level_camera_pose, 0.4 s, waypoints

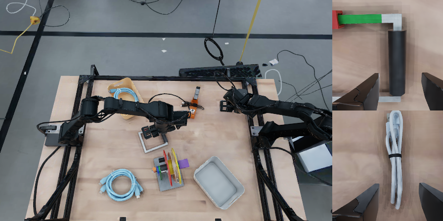R 354 988 481, 4 87 49, 100 -1 -6, 35. L -12 967 335, 3 100 4, 94 -4 35, 38. Camera 1029, 0 91 42, 100 0 0
R588747370504587549600499494035 L497742334503600504594496535038

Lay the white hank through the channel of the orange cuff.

R589754375503587549600499495001 L497742334502600505593496535038
